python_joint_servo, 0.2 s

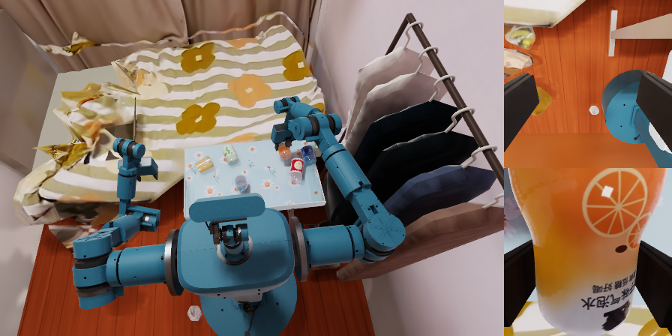R joints -4 104 -74 -29 -8 -62 6, 596 -248 85, -11 13 -99, -21 97 15, 58. L joints -118 -88 107 -109 -13 133 -24, 474 410 130, 4 -1 -100, 0 -100 1, 72. Camera -165 -43 1324, 47 -3 -88, -10 -99 -2
right.servo_j([-0.063, 1.819, -1.300, -0.506, -0.147, -1.080, 0.100])
right.gripper.move(0.058)
left.servo_j([-2.068, -1.543, 1.867, -1.897, -0.226, 2.316, -0.411])
left.gripper.move(0.072)

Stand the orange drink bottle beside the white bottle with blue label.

right.servo_j([-0.061, 1.819, -1.300, -0.507, -0.147, -1.080, 0.100])
right.gripper.move(0.055)
